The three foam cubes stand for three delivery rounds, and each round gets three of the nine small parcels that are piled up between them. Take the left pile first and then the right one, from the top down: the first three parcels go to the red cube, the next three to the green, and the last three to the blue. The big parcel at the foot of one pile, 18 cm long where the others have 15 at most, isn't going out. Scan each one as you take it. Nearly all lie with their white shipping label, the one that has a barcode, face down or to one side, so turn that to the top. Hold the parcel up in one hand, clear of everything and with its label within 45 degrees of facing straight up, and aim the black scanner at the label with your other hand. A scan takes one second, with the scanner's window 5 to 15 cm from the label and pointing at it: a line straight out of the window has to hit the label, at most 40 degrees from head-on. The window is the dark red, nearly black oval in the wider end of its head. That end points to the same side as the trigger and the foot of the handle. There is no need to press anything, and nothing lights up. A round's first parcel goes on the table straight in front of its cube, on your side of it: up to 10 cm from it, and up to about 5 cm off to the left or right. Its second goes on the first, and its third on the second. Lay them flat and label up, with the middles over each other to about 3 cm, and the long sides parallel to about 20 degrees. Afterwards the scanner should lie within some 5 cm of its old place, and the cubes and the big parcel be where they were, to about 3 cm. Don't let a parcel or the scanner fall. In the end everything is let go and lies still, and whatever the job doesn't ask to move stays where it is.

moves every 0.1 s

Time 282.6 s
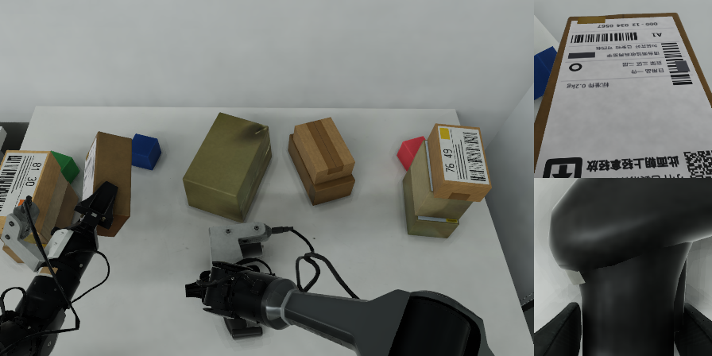C556 R489689321496594534599500513053 L439651344521513597550414501084

R499498501500501501460
R499488500
R498477500500500502490
R498464500
R496451500501499503490
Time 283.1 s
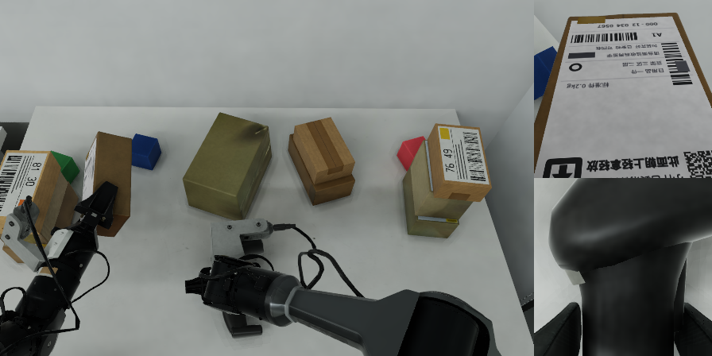C556 R489684321495594533599501512053 L439651344521513597550414501084

R496458501
R493458501499501507490
R490456502497502512490
R489457502496503513490
R486453503496503516490 L498502497500502503490
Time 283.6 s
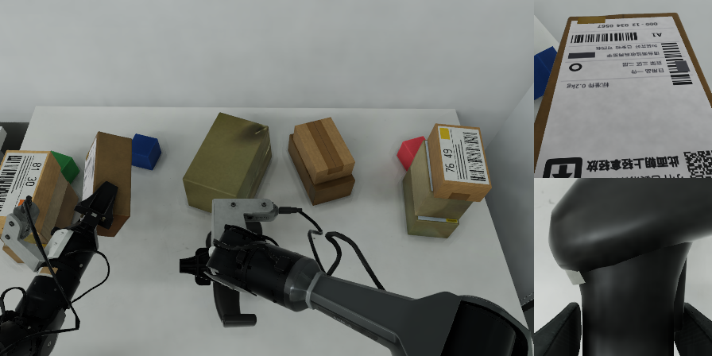C556 R487670322486595529599512507053 L439651344521513597551414501084

R484451503496503518490 L497505494500503507490
R485458503497502516490 L497506493500503507490
R483456503498502517490 L498510488499505510490
R481452503498502519490 L496513484499506513490
R482455502499502518490 L497512485499505513490
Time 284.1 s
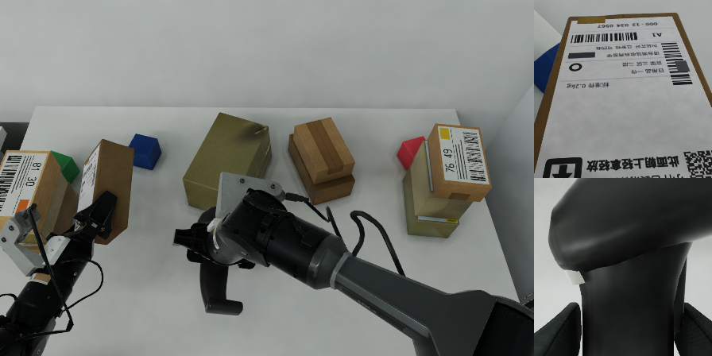C556 R483657324471592524595531498053 L437654341525517595561421498084

R481451502499502519490 L505511486500507513490
R480447502499502520490 L511510488501509513490
R482451502499502519490 L511510489501508512490
R482447502498503521490 L517508490503510512490
R483443502497505523490 L523507491505512512490
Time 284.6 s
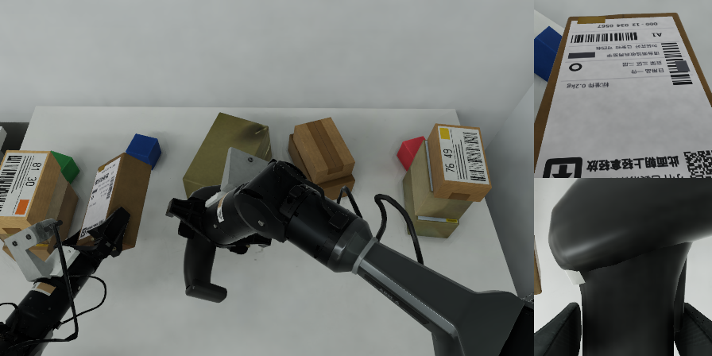C556 R480645325457588522588546490053 L441656338532520593572432489084

R485450502498504520490 L520506493504510510490
R486447501497505521490 L525506493504511510490
R486443501496506523490 L530506493505512511490
R488438501494508526490 L537504493508514512490
R489435501493508527490 L539502494510514512490
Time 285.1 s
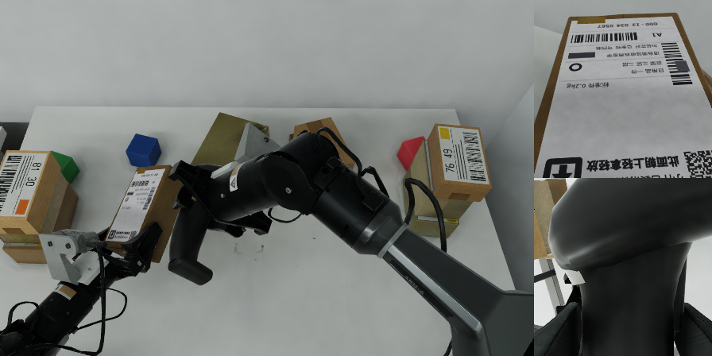C556 R478629327441578520574562475053 L455657335548518586579448467084

R490439500494507525490 L540499497511513511490
R490444499495506523490 L541496499511512511490
R490454498497504519490 L531496501509508508490
R490463497499502515490 L531496502507506506490
R490470497501500512490 L535496503506505505490
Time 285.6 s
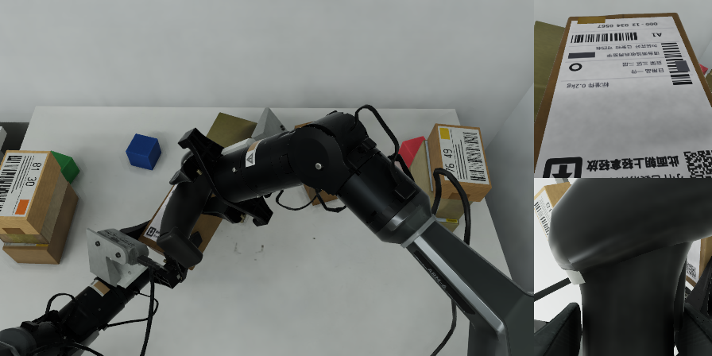C556 R478620328432571520562570464053 L471655334560515578577465447084

R490473497502499510490 L539495503507505505490
R490473497503499510490 L540496502505504504490
R489473498503499510490 L538497501503503502490
R489474498503499510490 L534497501502502501490
R491477498503500508490 L527497501
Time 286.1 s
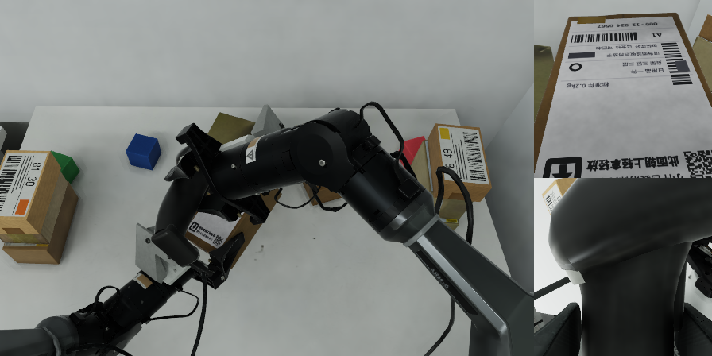C556 R476616327429567519559573464053 L488654334565513575575472440084

R494484499503500506490 L521497499501501501490
R496491500502500503490 L517497498
R497497500 L515497497501501500490
R498500499 L513497498
R498501499 L510497498500501499490
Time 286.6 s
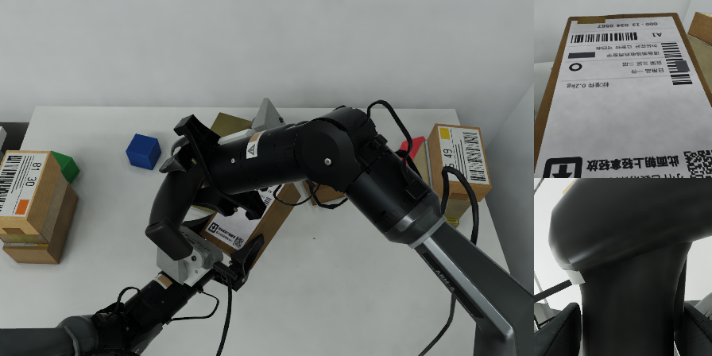C556 R475613327426564521556576466053 L495653333566513574574474439084

R499501500 L509497498500502499490
R499502500 L509497498
L510497497
L509497497
L505497498
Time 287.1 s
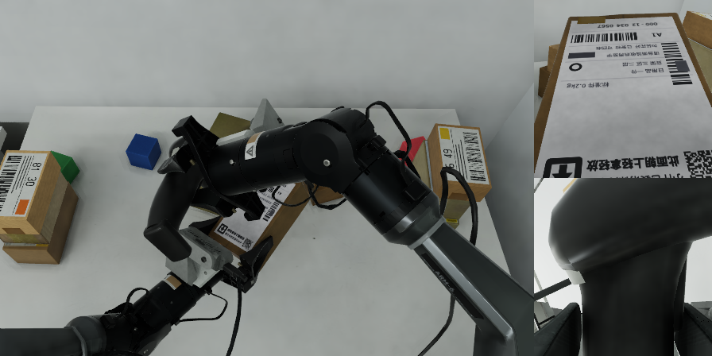C556 R475613327426564521556576466053 L498653333567513573574473438084

L502497500
L501497500
L501497500
L501497500
L501497500
L501498500
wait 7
R511503505502498498490 L486502497501498501490
R522505510505497495490 L473505494500495502490
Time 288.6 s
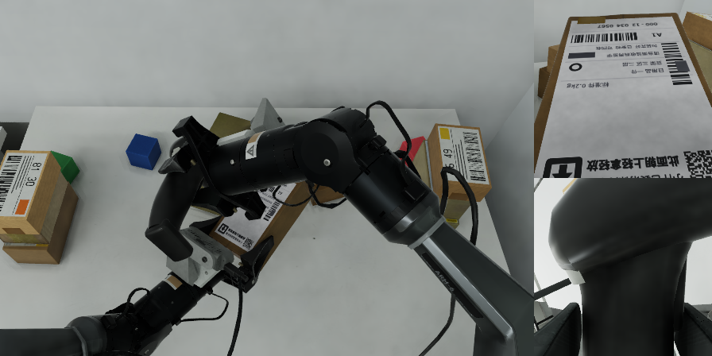C556 R475613327426564521556576467053 L498653333567513573574473438084

R531507513506496493490 L461509490499493503490
R534506510506495492490 L455511489499491504490
R533505506505495492490 L454512490499490504490
R528512500505494490490 L452512496499489504490
R524521496505493487490 L451511501500487504490
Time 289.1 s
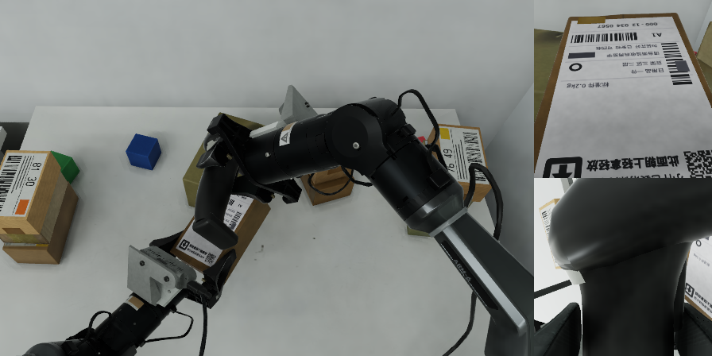C556 R486617333432569523565572477053 L483656328559517579580476445084

R520523494504494487490 L456509503500488504490
R518527493504494485490 L460504513502487504490
R516529491504494484490 L463501523503487504490
R514529490504494485490 L465500526504487505490
R512529489504494485490 L468498530504488505490
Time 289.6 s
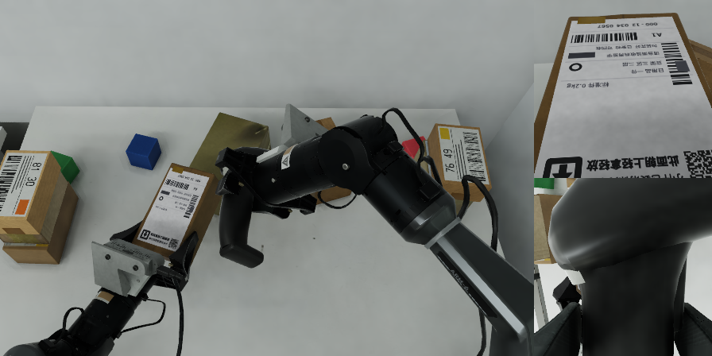C556 R493629331445581522580558488053 L465656335541516590590482461084

R511529489504494485490 L472497533504489505490
R511528490505494484490 L473496535504489505490
R509519493504496489490 L482500524502493504490
R509520494504496488490 L480504523500493505490
R510524494504496487490 L475507525499492506490
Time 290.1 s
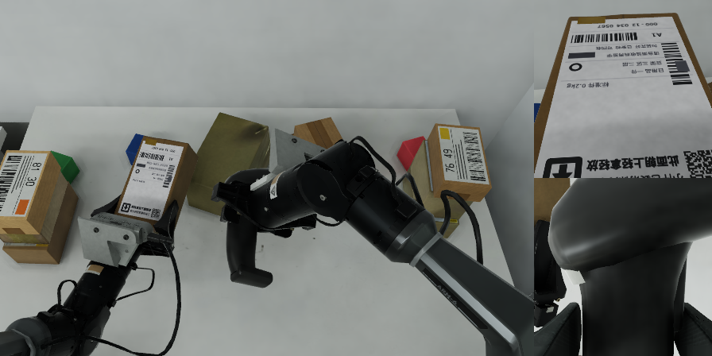C556 R494639328456587523589546497053 L456653347529512595595488473084

R512529493504496484490 L469509529499490507490
R512537492504496481490 L467518526494490507490
R511542493505495479490 L467527522490490508490
R510536496504497482490 L476525514491493507490
R508539498504498481490 L481531507489495506490
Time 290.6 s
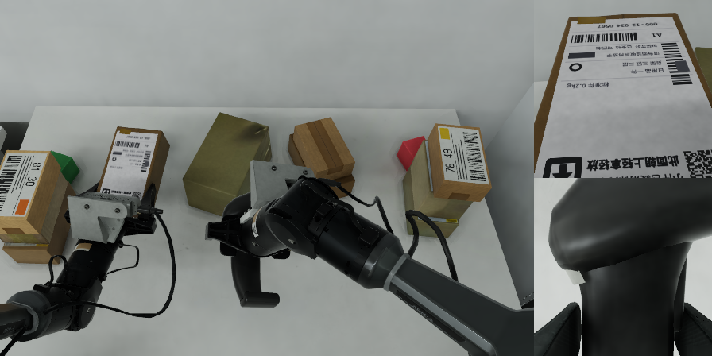C556 R495650324470592525596529506053 L445658356516520597599495485084

R506542499505499480490 L483537502486495506490
R506541500505499481490 L484537500486495505490
R506543500505499481490 L487537499488496504490
R504544499506499481490 L488535499492496502490
R506540501507500482490 L490530499494496501490
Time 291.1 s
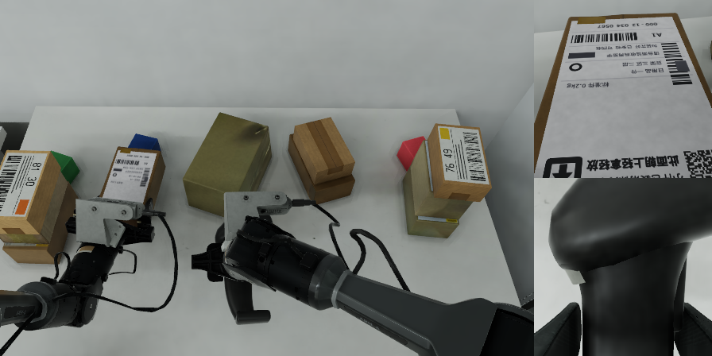C556 R492667321487594530599510511053 L441672356511535593599500488084

R508539502507500484490 L493527499497497500490
R510539503506500486490 L495526498498498500490
R513535504505501489490 L496523497
R516532505503501490490 L496520496
R517525505503501491490 L496517495
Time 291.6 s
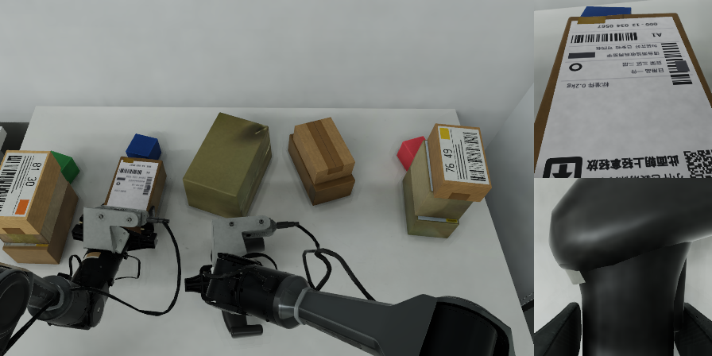C556 R489681320493594534599503511053 L440680357510536593599501489084

R518520505503500491490 L496515494
R518516505503500491490 L496512494
R518514505503500491490 L496509494
R518510504502500491490 L497506494499499499514
R519507504502500491490 L497504495499499499511
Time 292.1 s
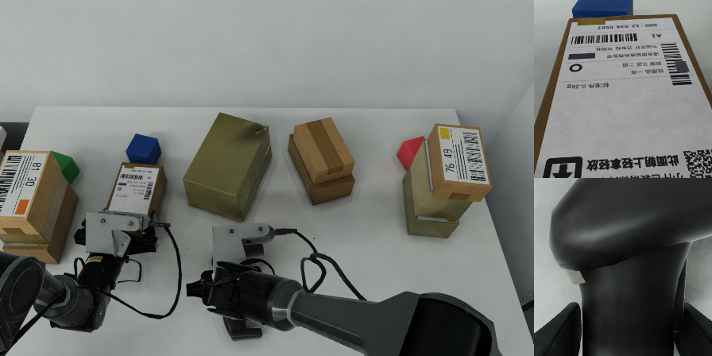C556 R489687321493594534599503511053 L440684356509538592599500490084

R520505504502500491528 L497501494500499499509
R520505503502501491528 L496503493
R521503503502501490524 L495501483
R522502502502501490506 L493498473498498500500
R522494499502501490500 L492492462
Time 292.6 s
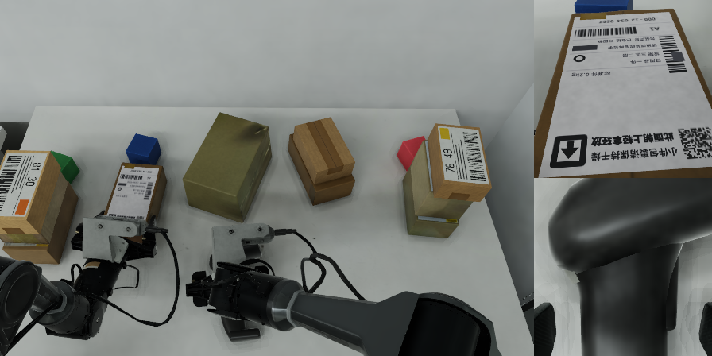C556 R489687321493594534599504512080 L439683352509538592599500490093

R522486496501501490500 L492488457499499500500
R523483495502501490500 L492488462
R523473492502501490500 L491488462
R523465489502501490500 L489489459
R522470492501501490500 L490493466499498501500
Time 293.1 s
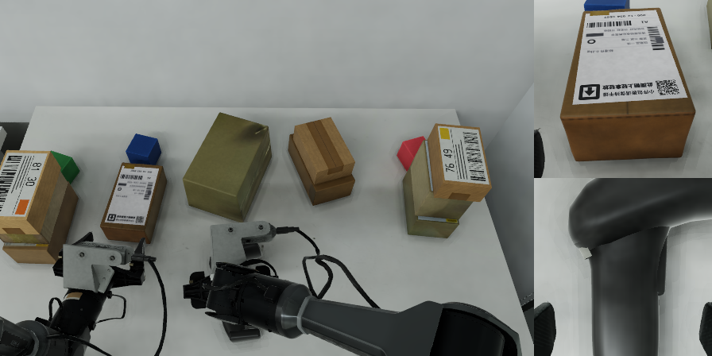C556 R489678317493594535599503512080 L438677338510537592599500489093

R530473505501500490500 L492488483500497501500
R538475517501498490500 L494483498500497501500
R545477527502497489514 L497485502497498501500
R548478533502496489514 L500488504494500501500
R548481533502496489508 L501490503493500501500
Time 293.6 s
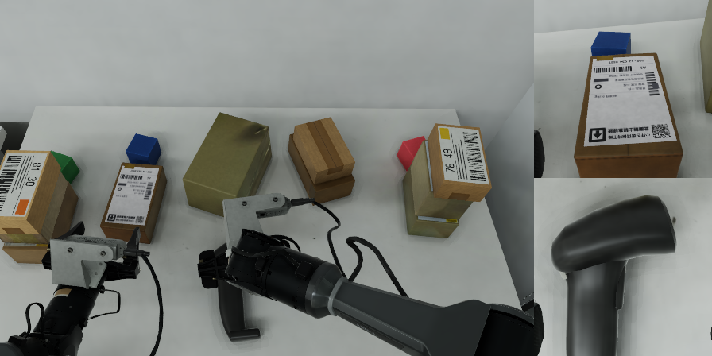C556 R496668324492593535598502518093 L438665338510532594599500489093

R547483533502496490500 L500499500493500501500
R547485532502496490500 L498508497493499501500
R546486531502496490500 L497513496494499501500
R544488532501497491500 L496513496494499500500
R543489533501498492500 L496513497495499500500
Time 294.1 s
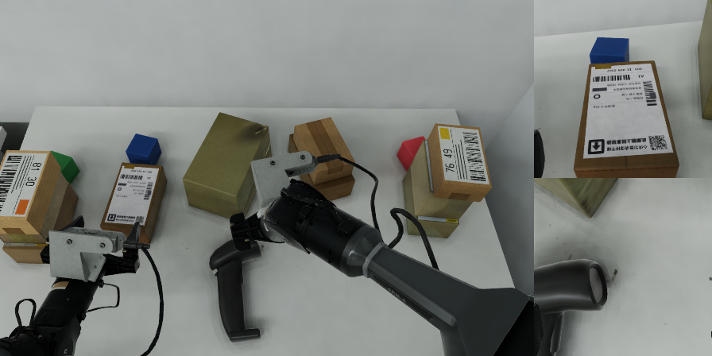C556 R508661338491592538597499525093 L438663339510534594599500490093

R542490534500499492500 L497513497495499500500
R540493534500500493500 L499511497496499500500
R539496535499500493500 L499511497496500501500
R538500534498501493500 L498509497497500501500
R536503535498500495500 L499506497
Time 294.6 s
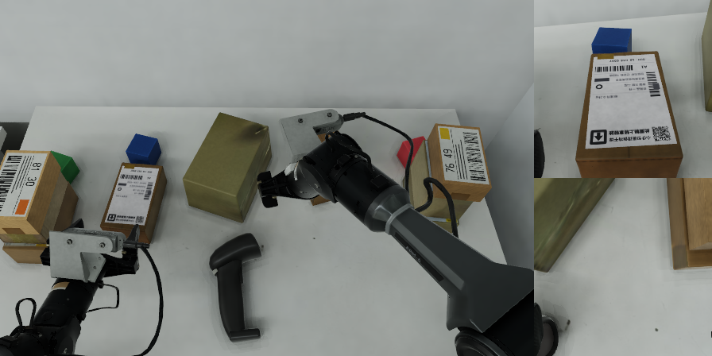C556 R516656353490591541597499526093 L438665339509536593600500490093

R534504535499499496500 L500504498
R532504536500499497500 L500502499
R524504524499499497500
R521505525500499498500
R521505527501498498500
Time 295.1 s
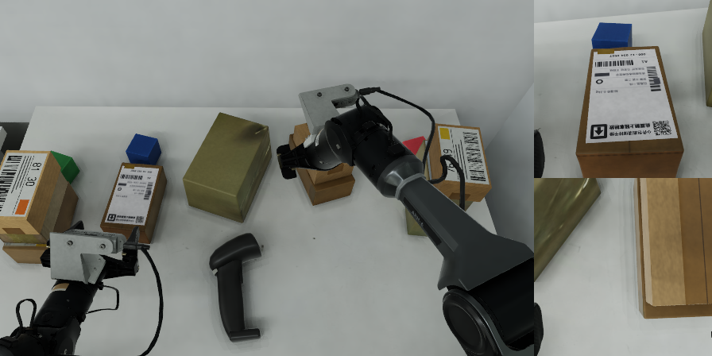C556 R524656368487590543596500528093 L438666338509537592600500490093

R521505530502498499500
R520504526502498499500
R518503520
R517502515501499498500
R516501512501500499500
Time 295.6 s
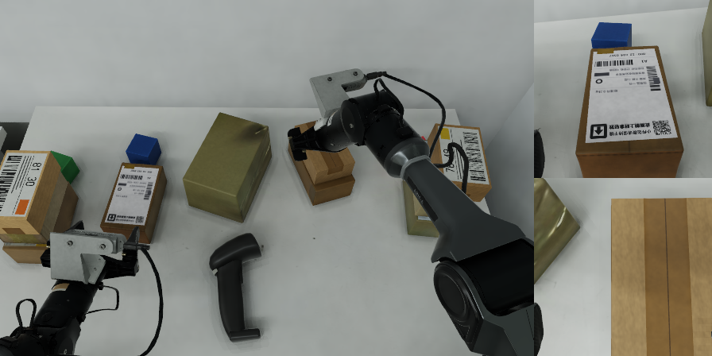C556 R528658379484588546595501531093 L438666338509537592600500490093

R515501509
R513501508
R512500507500500498500
R512500506
R513500505500500499500
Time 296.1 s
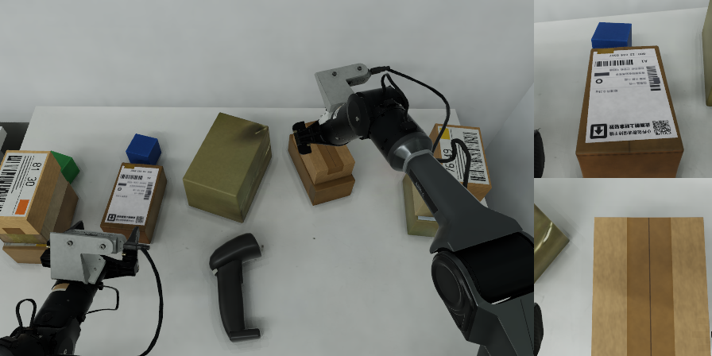C556 R530658383483587547595501532093 L438666338509537592600500490093

R512499504
R511499502
R509499500
R508499498
R508499498
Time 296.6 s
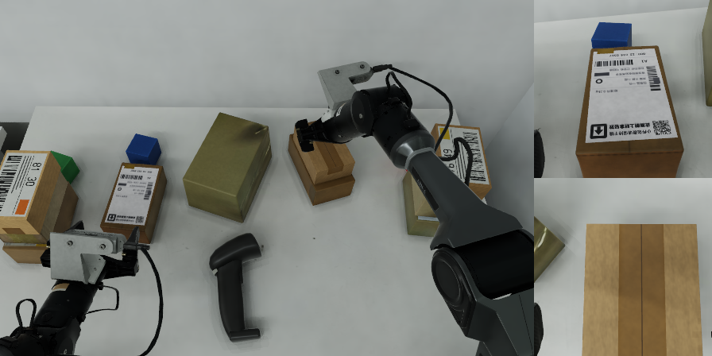C556 R531659384482586547595502532093 L438666338509537592600500490093

R508499498
R507499497
R505499497
R504499497
R503498498
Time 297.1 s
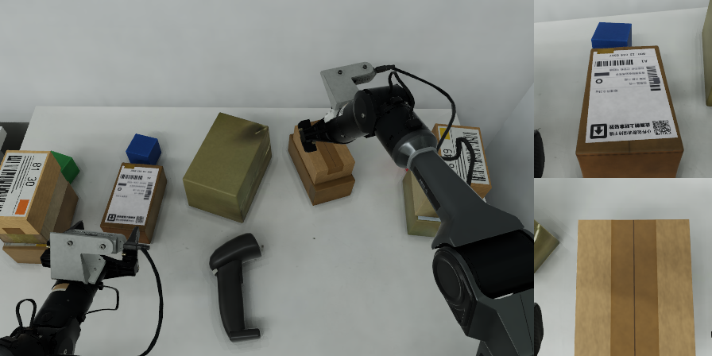C556 R532659384483587546595502532093 L438666338509537592600500490093

R502498498
R501498499
R500497500
R500498500
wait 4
R500506505
R499510508501501500500
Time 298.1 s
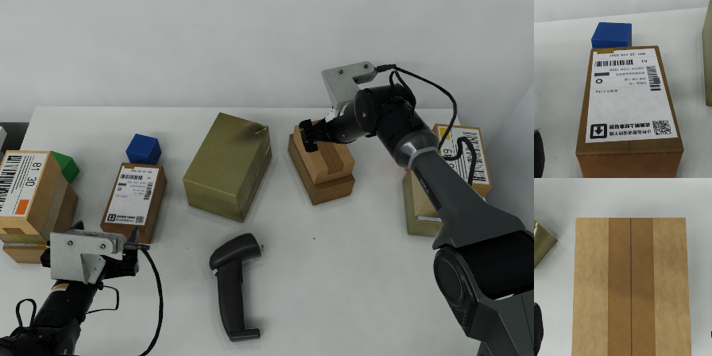C556 R533658384483587547595501532093 L438666338509537592600500490093

R499513511
R499516512
R498516510
R498514509
R498513509
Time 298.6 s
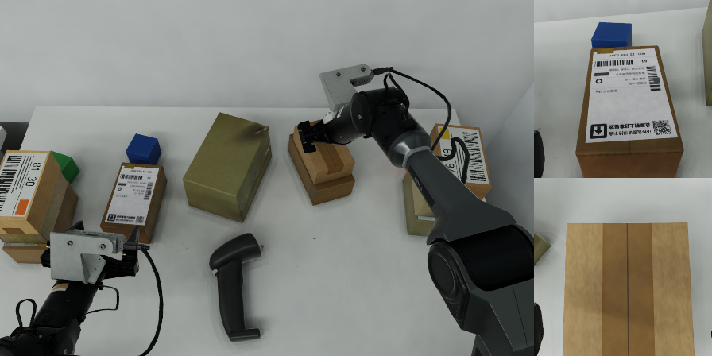C556 R533662386484587547595501531093 L438666338509537592600500490093

R498512509
R498512509
R498510508
R498508506
R499506505
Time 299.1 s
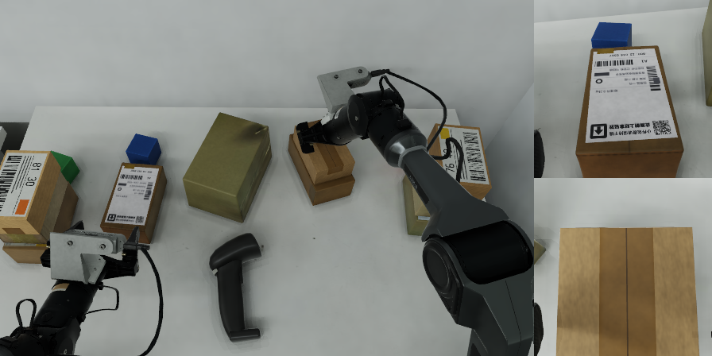C556 R532665388484587547595501531093 L438666338509537592600500490093

R499504504
R499504504
R499505504
R499504503
R500502502
R500501500
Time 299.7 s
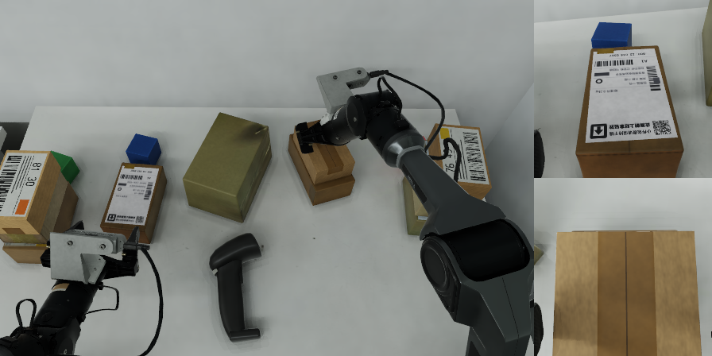C556 R532666389484587547595501531093 L438666338509537592600500490093

hold
hold
hold
hold
R498507503 L505499498500500495500
R496514507 L510497496500500490500
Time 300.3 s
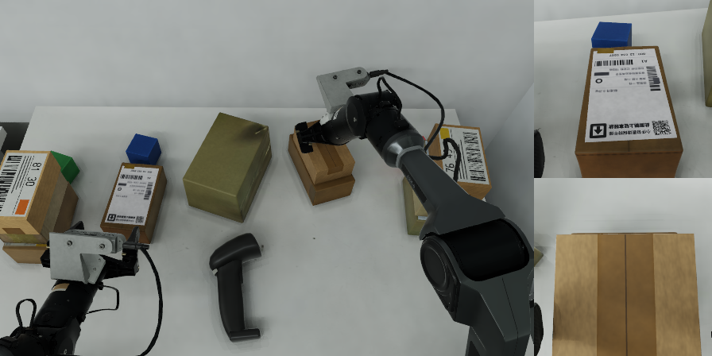C556 R532667389484587547595501531093 L438666338510537592600498491093

R495517509 L514494494500500484500
R495516510 L517490493501500480500
R495511509 L518489492501501477500
R495508508 L519489491500501476500
R495503505 L520487492501501476500
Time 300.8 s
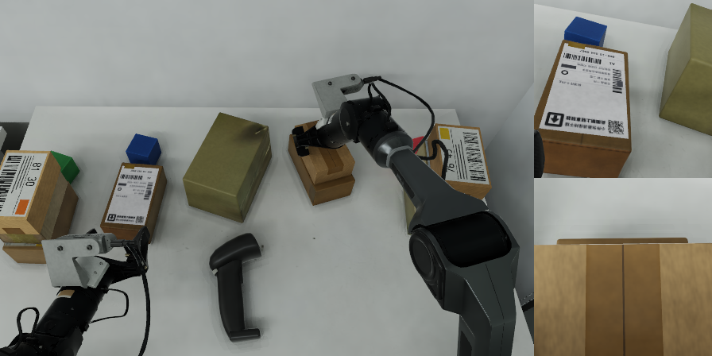C556 R531674392484587547595501531093 L444663335519534592595470492093

R496500502 L520485492501501476500
R496498501501500500460 L517483493501500475500
R496497501501500500460 L515482494501499475500
R496497500501500500460 L514481494501499475500
R496497500501500500460 L514480495501499475500
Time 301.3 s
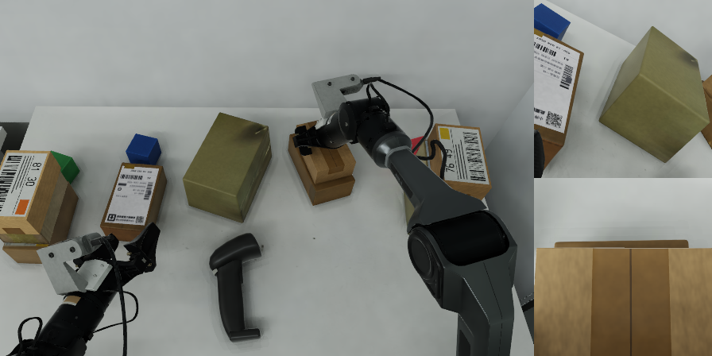C556 R531674393485587547595501530080 L451658332528527592580440493093

R497487500501500500460 L513478496501499475500
R498476499 L512476497501499475500
R495465494500501503490 L510474498502499475500
R491457489499502505490 L510472499502499475500
R492463490500502505490 L507477500503500482500
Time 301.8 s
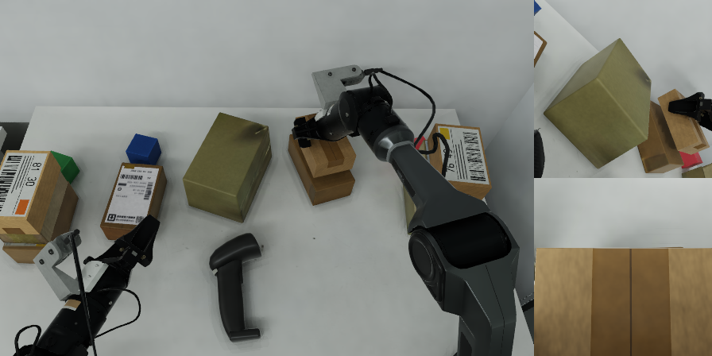C556 R530668393484587547596502529080 L455652331533519592559419495093

R485464484499504509490 L507477501503500484500
R478466478498506512490 L507477501503500485500
R475466473496507515490 L508476500503500484500
R472466472497507516490 L506475500503500483500
R470468472497507517490 L505475500503500483500
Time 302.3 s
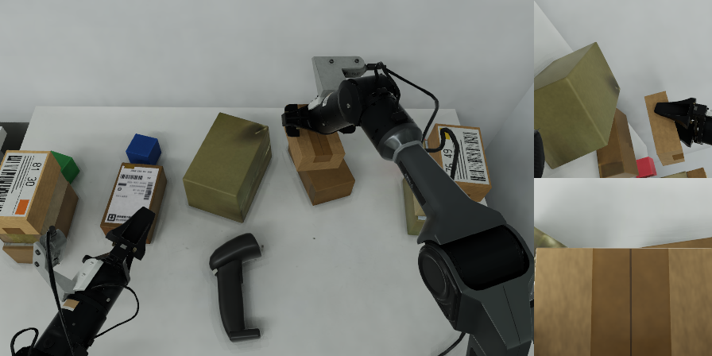C556 R522654385475585547597517520080 L457646330535511593538408497093

R469470474497507517490 L506475500503500483500
R467470477498506517490 L506475500503500483500
R465470480500505517490 L505475501503500483500
R463470481501505518490 L504475501503501482500
R474477488501503513490 L505480500503501488500
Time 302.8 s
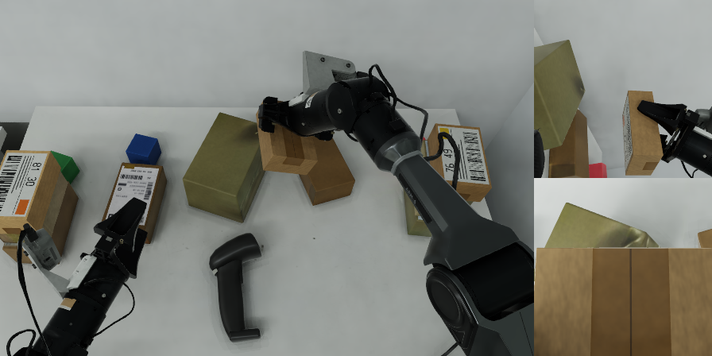C556 R509644377463579548593536512080 L458640330536503593517401497093

R473476490502503514490 L505481500503501488500
R470474491503503515490 L505479499503501487500
R464469490504503518490 L504476499503501484500
R472475492503502514490 L503480500503501488500
R472475490503502515490 L503480500503501488500
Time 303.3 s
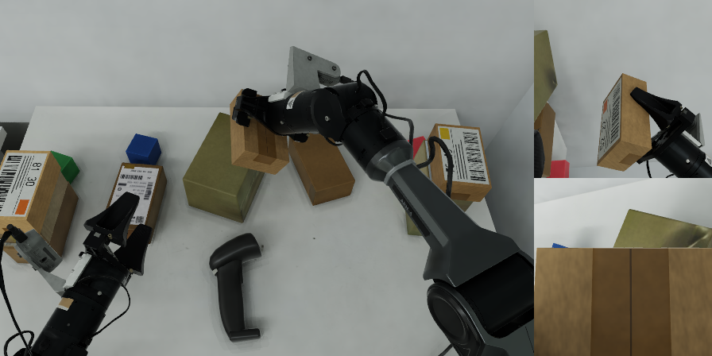C556 R498636374453572552586550509080 L459636330536498593501400497093

R469474488502502516490 L504479499502502487500
R464469487503503519490 L504476499502502484500
R473474491502502515490 L503481499502501488500
R472475489501501515490 L503482499502501488500
R469474486501501516490 L503480499503502487500
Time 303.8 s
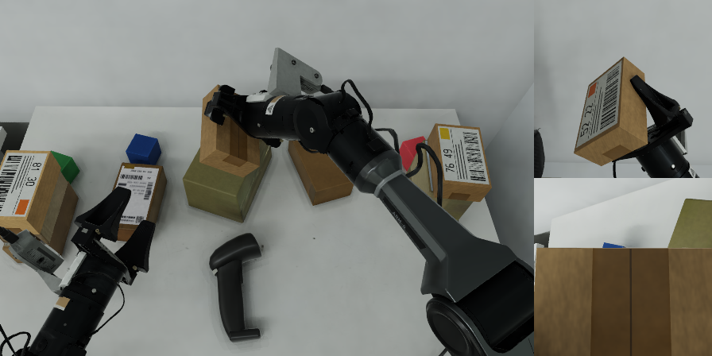C556 R487630369444563553577563507080 L459631329536492593484401498093

R464470484501502519490 L503477499503502485500
R473474488501501516490 L503481499503502489500
R472475486500501516490 L503480498503502489500
R472475485499501516490 L503480498502502488500
R472475484499501516490 L503480498502503487500
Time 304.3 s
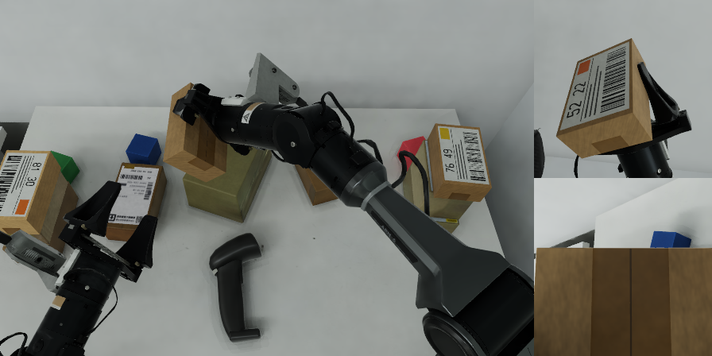C556 R476625363434554553566575505080 L459627329535487593468405499093

R474475485499500515490 L503481498502502488500
R479477487500500514490 L502483498502502490500
R483478490500501512490 L502484499503502492500
R487479492500501511490 L502486499503502493500
R489480493500501510490 L503487499503501495500
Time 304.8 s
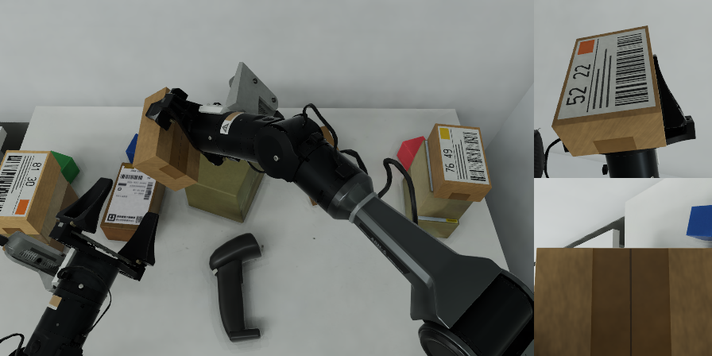C556 R468622358428549550557582502080 L459624328535483592456410500093

R491480495501501509490 L503487499503501496500
R492480496501501509490 L503487499503501497500
R493480496501501509490 L503488499503501496500
R492480496501501509490 L503489499503501496500
R494481496502501508490 L503490500503501496500
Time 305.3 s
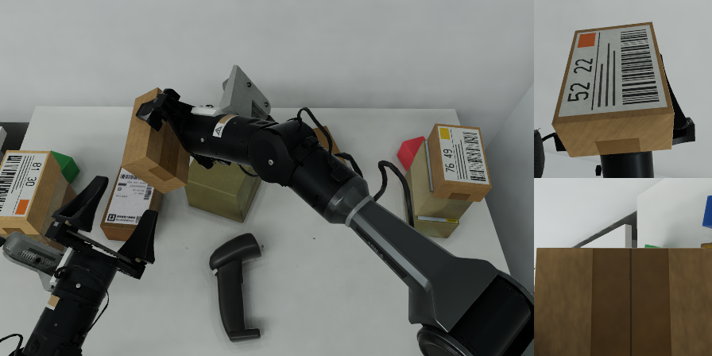C556 R465620356426546549553585501080 L458622328534481592453412499093

R496483498502502507490 L503491500502501498500
R498484499502502506490 L504492500
R499485500502501505490 L504493500
R500486500502501504490 L504494500
R500486501503501504490 L504496500
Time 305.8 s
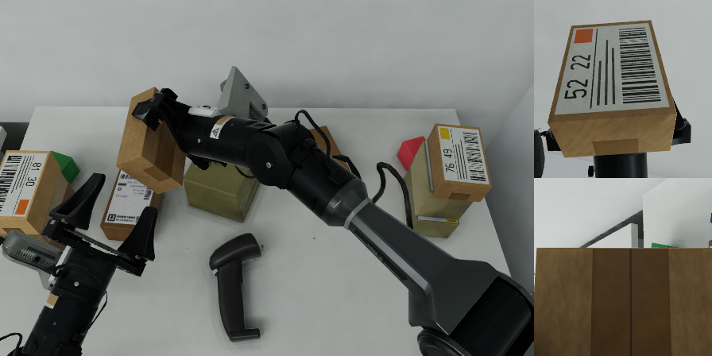C556 R464619355425544550551586500080 L458620328533479592450413498093

R500487501503501504490 L504498500
R500491501502501503490 L503499499
R499496500 L502500500
hold
hold
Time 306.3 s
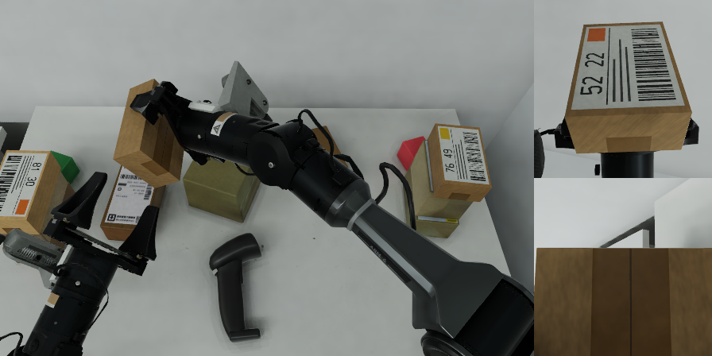C556 R464616355424540552548588502080 L459620328534479592451413498093

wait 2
L504496510501501500500
L508492519
L508493518
L507495517
L504496517
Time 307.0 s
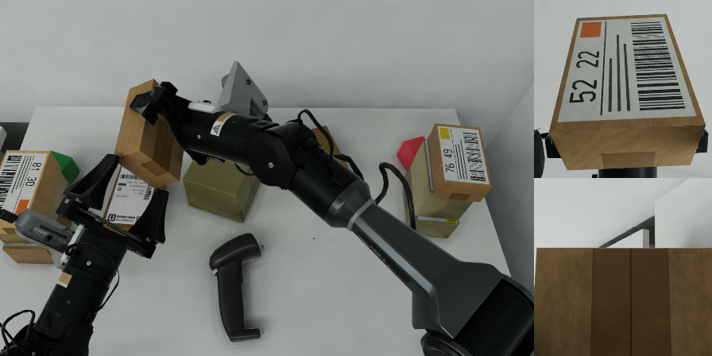C556 R464616355424540551548588502080 L462617334536478591452412498093

L503495517
L503495514
L501497509
L500497507
L500497507
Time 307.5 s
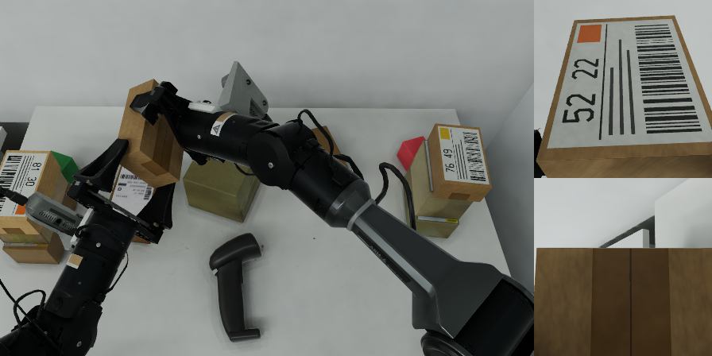C556 R464616355424540551548588502080 L464617338536479591452412499093

L500497508
L500497509
L500496509
L499496506501499497500
L497496502501499497500
